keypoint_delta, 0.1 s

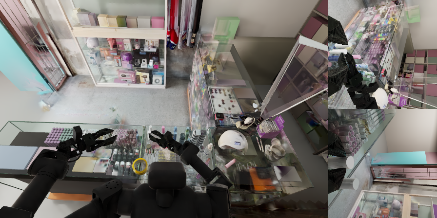R -104 1020 608, -78 20 59, 60 1 80, 20. L -289 768 456, 74 34 59, 62 0 -78, 39. Camera 1114, 0 77 64, 100 0 0

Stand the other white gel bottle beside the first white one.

R500504499511500515487500483 L500500500503501496497500503
